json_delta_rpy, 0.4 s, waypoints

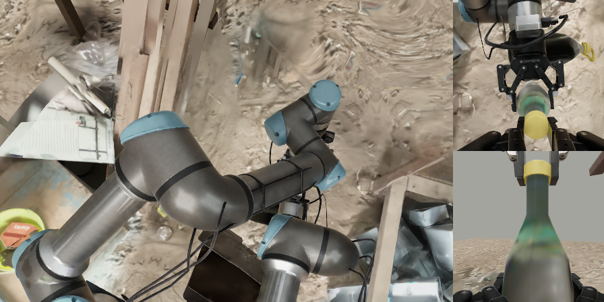R 716 8 239, 97 25 0, 25 -97 0, 75. L 707 6 366, -1 -1 -100, -17 98 -1, 31. Camera 156 -6 1675, 30 15 -94, 45 -89 0

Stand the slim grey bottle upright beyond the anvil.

{"right": {"position": {"x": 0.1, "y": -0.2, "z": -0.6}, "rotation": {"roll": 0.3, "pitch": -0.2, "yaw": 0.1}, "grip": 0.41}, "left": {"position": {"x": -0.6, "y": -0.2, "z": -5.0}, "rotation": {"roll": 0.1, "pitch": -0.1, "yaw": -0.1}, "grip": 0.00}}
